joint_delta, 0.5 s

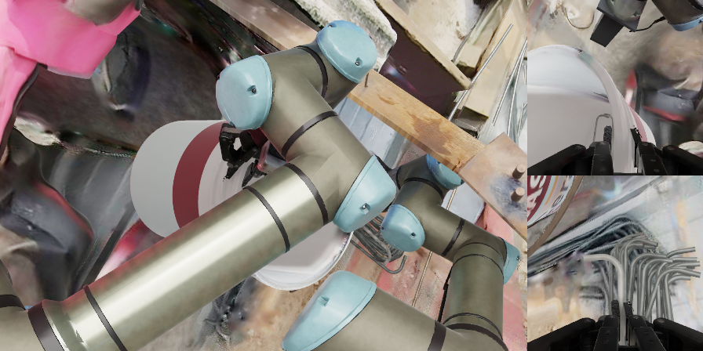R joints 90 -42 88 -124 -65 100, 636 40 19, -18 43 -88, 95 -15 -27, 7. L joints 67 -80 83 -67 -83 -45, 466 193 380, -37 30 -88, -26 87 41, 21. Camera 189 -23 1242, 32 19 -93, 52 -85 0

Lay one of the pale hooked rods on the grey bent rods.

R500512497492500501493 L500500500500500500479
